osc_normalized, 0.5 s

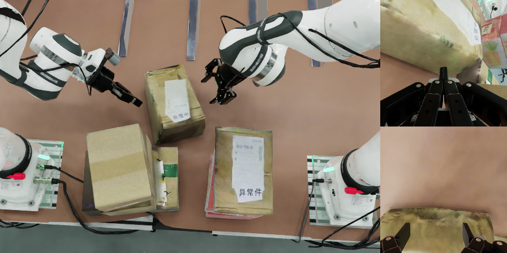R 252 -63 78, -17 53 -83, -93 -37 -4, 78. L 194 165 101, -30 -75 -59, -61 -33 72, 1. Camera -231 -14 1160, 31 0 -95, 4 -100 1

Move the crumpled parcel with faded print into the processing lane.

[-0.045, 0.146, -0.132, 0.000, 0.000, 0.000, -0.77, 0.042, -0.146, -0.101, 0.000, 0.000, 0.000, 0.99]
